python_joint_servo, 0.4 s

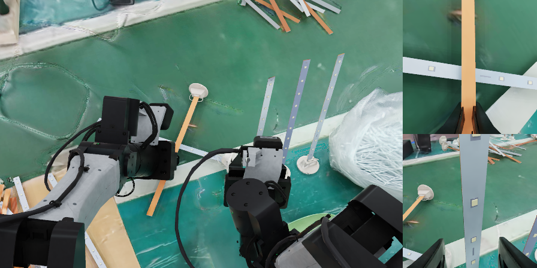R joints 20 101 25 58 39 14, 393 -201 88, 90 -34 -26, -36 -93 -3, 44. L joints -26 135 98 -20 23 -3, 476 -73 14, 28 -56 -78, -54 -76 35, 9. Camera 2 4 848, 51 -15 -84, -32 -95 -3
right.servo_j([0.343, 1.771, 0.429, 1.004, 0.676, 0.253])
right.gripper.move(0.044)
left.servo_j([-0.451, 2.352, 1.702, -0.353, 0.393, -0.057])
left.gripper.move(0.009)

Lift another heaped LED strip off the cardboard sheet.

right.servo_j([0.345, 1.757, 0.423, 0.993, 0.684, 0.259])
left.servo_j([-0.452, 2.312, 1.727, -0.411, 0.394, -0.064])
left.gripper.move(0.000)
